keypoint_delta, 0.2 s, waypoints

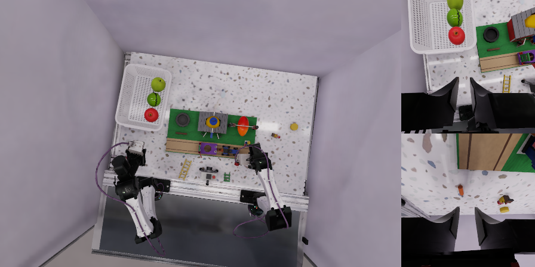R 340 1355 -90, 20 98 5, 1 -5 100, 32. L -292 1191 -32, 18 65 73, 97 1 -25, 25. Camera 1429, -1 100 4, 100 1 0

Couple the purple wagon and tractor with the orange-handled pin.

R502510494495498484494503493 L500500500500500500500500500
